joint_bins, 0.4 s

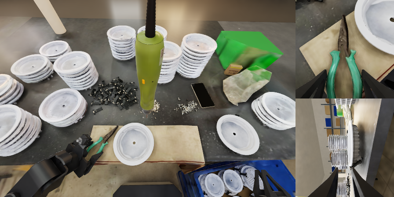R joints 33 22 -21 -111 -120 5 8, 295 -401 58, 100 -4 -1, -1 0 -100, 23. L joints 7 -39 -13 111 44 -16 -67, 394 227 38, 49 -38 -78, -64 -77 -2, 61. Camera 325 26 534, 53 -3 -85, -2 -100 2

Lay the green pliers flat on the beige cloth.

128 128 128 128 128 128 128 62 128 130 127 124 128 128 128 66
